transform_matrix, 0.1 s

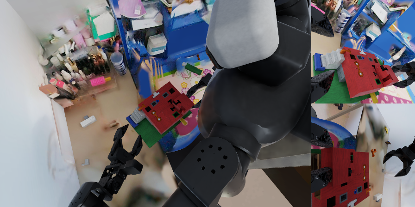R 133 -58 116, 30 81 -50, 94 -35 0, 41. L 287 191 148, 19 -91 -38, -78 10 -62, 73. Camera 111 304 1000, 17 -30 -94, -86 -51 0
right matrix: 0.176 0.938 0.298 0.133 0.468 -0.346 0.813 -0.058 0.866 -0.004 -0.500 0.116; gripper: 0.041
left matrix: -0.595 -0.782 0.186 0.287 -0.410 0.096 -0.907 0.191 0.691 -0.616 -0.378 0.148; gripper: 0.073

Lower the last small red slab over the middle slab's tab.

right matrix: 0.176 0.938 0.297 0.133 0.470 -0.345 0.812 -0.058 0.865 -0.003 -0.502 0.108; gripper: 0.000
left matrix: -0.596 -0.782 0.186 0.287 -0.409 0.096 -0.907 0.191 0.691 -0.616 -0.377 0.148
